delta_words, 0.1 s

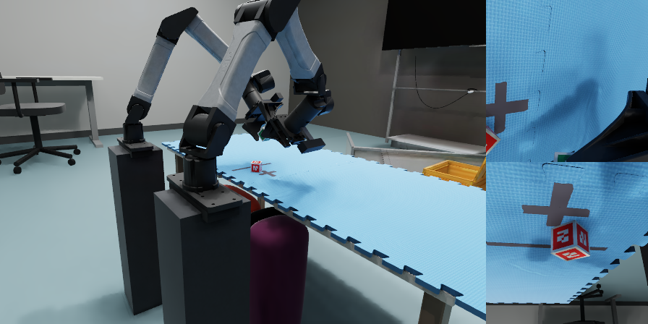R 79 167 950, -49 71 50, -73 -3 -68, 30. L 63 161 960, 46 72 -51, 52 -69 -51, 74. Camera 312, 0 27 96, 100 -1 0

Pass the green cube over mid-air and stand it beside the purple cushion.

R right 27 down 16 near 34 tipnear 6 tipright 6 close 30 L left 17 up 24 away 12 tipaway 5 ccw 6 tipleft 9 close 3
